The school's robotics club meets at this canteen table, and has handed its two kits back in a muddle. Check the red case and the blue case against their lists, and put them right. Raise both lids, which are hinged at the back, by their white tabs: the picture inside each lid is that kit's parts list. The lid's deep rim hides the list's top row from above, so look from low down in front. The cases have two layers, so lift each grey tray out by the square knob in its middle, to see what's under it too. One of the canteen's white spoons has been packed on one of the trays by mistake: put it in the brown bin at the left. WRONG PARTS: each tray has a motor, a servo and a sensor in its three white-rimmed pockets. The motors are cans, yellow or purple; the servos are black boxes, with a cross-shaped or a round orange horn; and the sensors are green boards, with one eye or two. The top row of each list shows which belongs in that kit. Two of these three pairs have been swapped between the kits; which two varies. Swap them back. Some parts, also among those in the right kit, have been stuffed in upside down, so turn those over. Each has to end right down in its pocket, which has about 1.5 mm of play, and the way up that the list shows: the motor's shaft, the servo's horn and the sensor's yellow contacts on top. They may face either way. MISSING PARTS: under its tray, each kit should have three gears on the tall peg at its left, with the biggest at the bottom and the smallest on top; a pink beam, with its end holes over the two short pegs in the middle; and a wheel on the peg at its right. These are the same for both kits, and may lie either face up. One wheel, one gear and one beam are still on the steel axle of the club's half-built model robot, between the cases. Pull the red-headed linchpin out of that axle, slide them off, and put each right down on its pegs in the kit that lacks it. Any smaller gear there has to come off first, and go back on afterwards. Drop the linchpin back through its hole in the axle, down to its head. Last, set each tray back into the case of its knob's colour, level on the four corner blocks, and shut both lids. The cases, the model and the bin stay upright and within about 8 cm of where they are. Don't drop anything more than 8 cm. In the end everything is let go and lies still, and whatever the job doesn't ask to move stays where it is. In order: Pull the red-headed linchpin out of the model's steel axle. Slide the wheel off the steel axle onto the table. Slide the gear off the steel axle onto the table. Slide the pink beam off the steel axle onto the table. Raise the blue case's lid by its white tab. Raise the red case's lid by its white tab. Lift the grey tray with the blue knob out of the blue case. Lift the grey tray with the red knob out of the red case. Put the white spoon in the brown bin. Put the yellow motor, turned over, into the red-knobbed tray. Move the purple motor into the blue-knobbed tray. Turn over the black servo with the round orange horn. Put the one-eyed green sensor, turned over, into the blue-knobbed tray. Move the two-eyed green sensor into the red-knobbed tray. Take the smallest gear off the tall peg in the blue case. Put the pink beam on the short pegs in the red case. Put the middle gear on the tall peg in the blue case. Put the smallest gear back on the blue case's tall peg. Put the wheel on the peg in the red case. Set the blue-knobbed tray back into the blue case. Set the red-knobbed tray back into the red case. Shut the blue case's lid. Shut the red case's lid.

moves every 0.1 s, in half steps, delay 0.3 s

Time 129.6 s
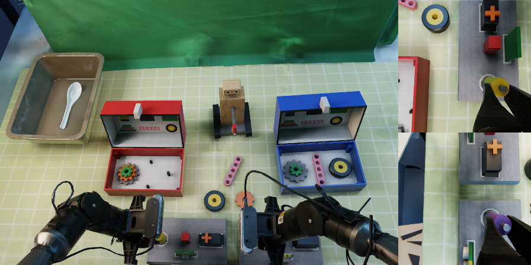C561 R513701290457590503503498600023 L459700292542591500495502400024

R503508499 L499506497
R500510500 L498506499495500502490
R502512501502498501490 L499506497
R503510499 L498506499500498500490
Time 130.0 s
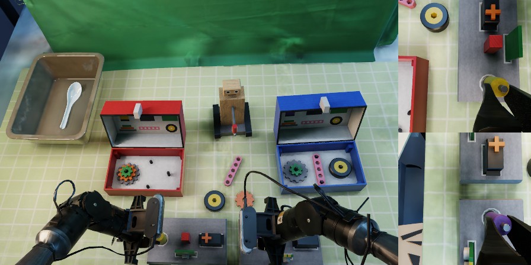C561 R513702290458591502503499600023 L459701292542591498495501400024

R503510497 L497506501507498499490
R503506499 L497504501507498499490
R503504499
L499496502
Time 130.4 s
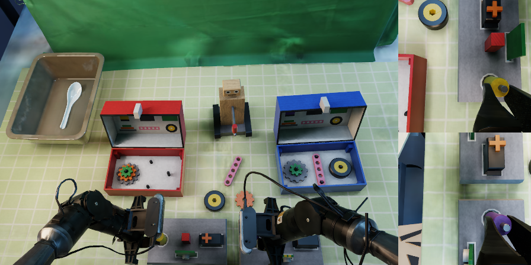C561 R513703290457590502503499600023 L459702292542591498496500400024

L498494504
L498494504
L499496502
hold
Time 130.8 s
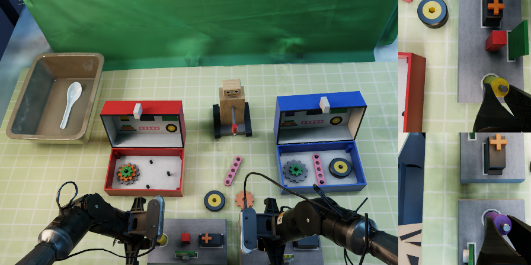C561 R513703289457590502503499600023 L459703291542591499496501400024

hold
hold
hold
R499510502
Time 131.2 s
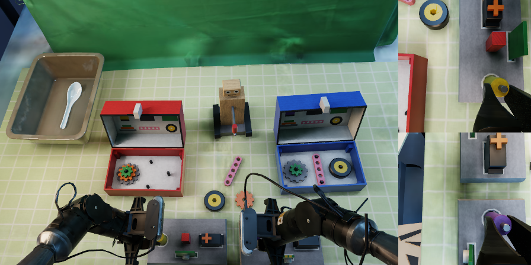C561 R513703289457590502503499600023 L459702292542591500496502400024

R499520502
R499518502
R497508501
R497502503499500502514
R497500503499500502511
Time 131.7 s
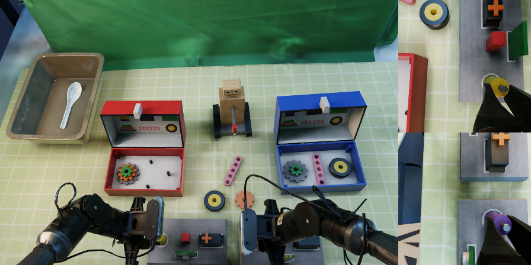C561 R513705289458591502502499600023 L458702292542591500496502400024

R498500504500500500508
hold
hold
hold
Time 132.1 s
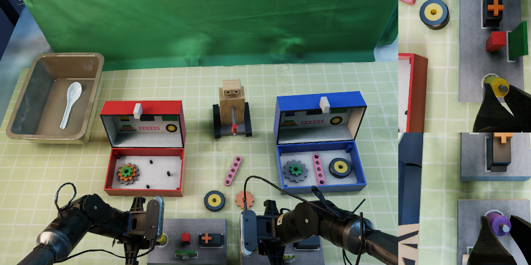C561 R513706289457590501502499600034 L458702292542591500496502400024

R507478503
R516458503
R525434502501502503500
R531418499499504502500
R523436497
R510450502495514506500
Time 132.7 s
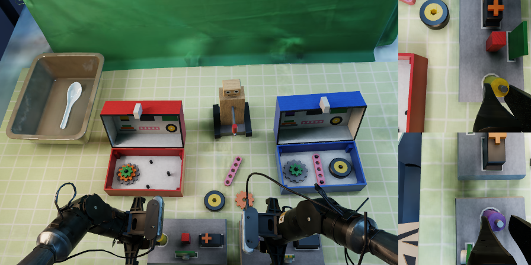C561 R515702290457590502504499600034 L458702292542591500496502400024

R499458508491526511500
R490454513486536516500
R485448515486542518500
R485446515485542519500
